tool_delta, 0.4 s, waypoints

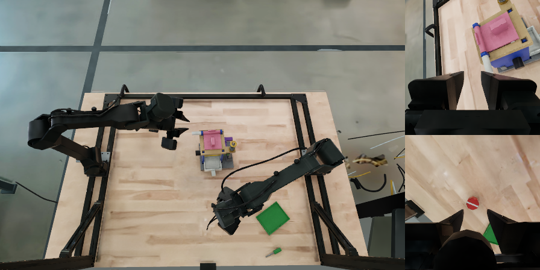R 134 948 116, -6 100 -6, 61 9 78, 45. L -52 813 416, 68 69 26, -15 48 -87, 23. Camera 1027, 1 91 42, 100 -1 0

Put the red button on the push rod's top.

R486502505503542472501 L500500500500500500501
